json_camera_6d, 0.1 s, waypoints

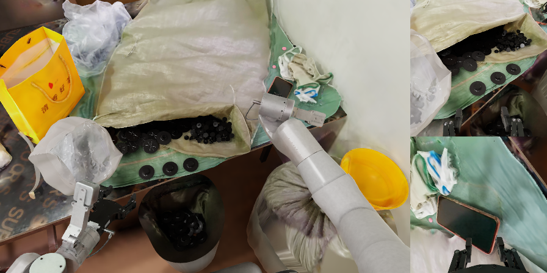R 235 -103 1001, 21 -10 97, -27 95 16, 39. L -224 155 768, 27 -46 84, 95 27 -16, 62. Camera 876, 0 -50 -87
{"right": {"position": [0.235, -0.103, 1.001], "rotation": [0.939, 0.298, -0.172, -0.272, 0.949, 0.160], "gripper": 0.039}, "left": {"position": [-0.224, 0.155, 0.768], "rotation": [0.155, -0.844, -0.514, 0.949, 0.272, -0.160], "gripper": 0.062}}

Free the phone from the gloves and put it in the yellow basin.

{"right": {"position": [0.237, -0.098, 1.012], "rotation": [0.915, 0.352, -0.199, -0.320, 0.931, 0.174], "gripper": 0.040}, "left": {"position": [-0.224, 0.156, 0.769], "rotation": [0.156, -0.845, -0.512, 0.949, 0.272, -0.159], "gripper": 0.062}}
